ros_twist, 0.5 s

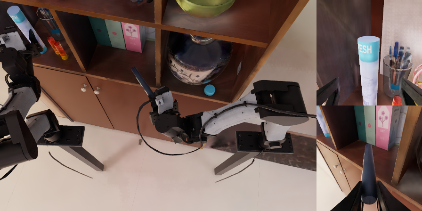R 116 28 131, 82 51 -25, 52 -86 -4, 19. L 307 511 208, 94 34 -4, 34 -94 0, 76. Camera -253 0 918, 39 1 -92, 3 -100 0

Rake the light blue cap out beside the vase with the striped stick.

right_twist: {linear: {x: 0.095, y: 0.061, z: -0.035}, angular: {x: 0.09, y: -0.10, z: -0.01}}
right_gripper: {position: 0.000}
left_twist: {linear: {x: 0.000, y: 0.000, z: 0.000}, angular: {x: 0.00, y: 0.00, z: 0.00}}
left_gripper: {position: 0.076}
